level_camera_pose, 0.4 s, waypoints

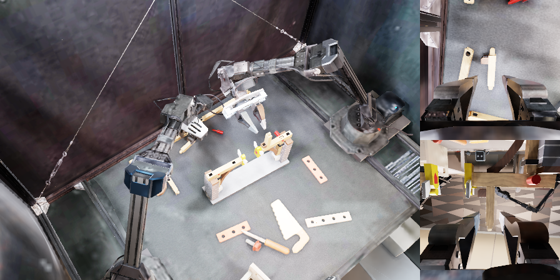R 158 1015 657, 49 16 -85, 86 1 50, 24. L -79 1164 708, 0 100 3, 77 1 -63, 36. Camera 1215, 0 86 52, 100 0 0
R539754414549516415586501550024 L480791427500600503577501437036

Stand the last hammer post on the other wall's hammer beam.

R539754414549516415586501550025 L479797426499600500578500437037
